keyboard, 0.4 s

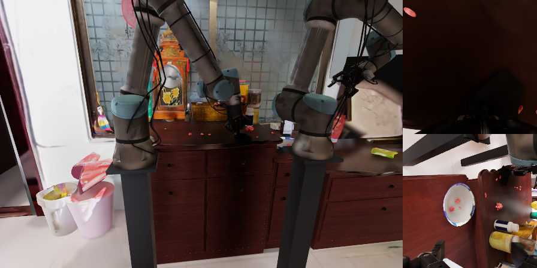R 725 121 1140, -74 67 6, -67 -74 6, 88. L 183 312 964, 20 97 11, 87 -22 44, 9. Camera 445, 0 30 95, 100 -1 0

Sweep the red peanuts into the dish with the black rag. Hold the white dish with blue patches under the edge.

L> d24 w2 q6 x9
